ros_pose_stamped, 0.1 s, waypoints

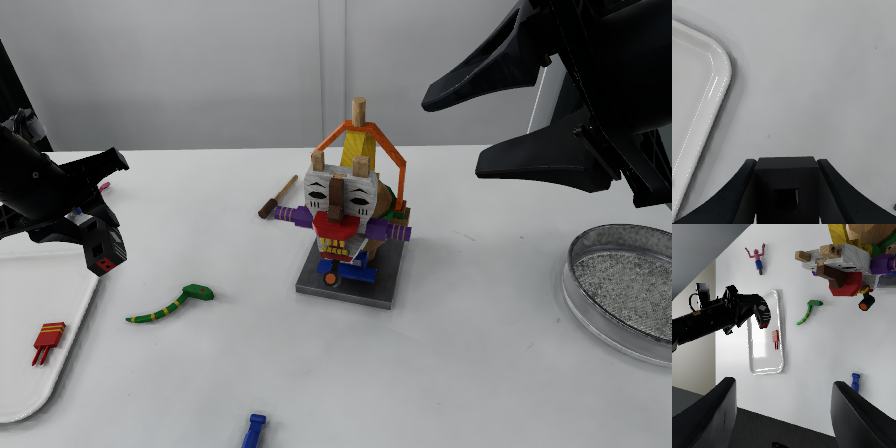R 248 -104 335, 45 67 -58, -7 -63 -78, 50. L 413 267 122, 41 -16 -90, 42 -84 34, 32. Camera -2 -21 470, 76 1 -65, 0 -100 -1
right_pose: {position: {x: 0.2475, y: -0.1042, z: 0.3349}, orientation: {x: -0.880, y: 0.132, z: -0.196, w: 0.411}}
right_gripper: {position: 0.0499}
left_pose: {position: {x: 0.4132, y: 0.2669, z: 0.1218}, orientation: {x: 0.942, y: 0.249, z: 0.181, w: 0.131}}
left_gripper: {position: 0.0319}

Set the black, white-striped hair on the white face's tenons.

right_pose: {position: {x: 0.2524, y: -0.0767, z: 0.3112}, orientation: {x: -0.864, y: 0.141, z: -0.102, w: 0.473}}
left_pose: {position: {x: 0.3761, y: 0.2132, z: 0.1486}, orientation: {x: 0.903, y: 0.311, z: 0.200, w: 0.217}}
left_gripper: {position: 0.0000}
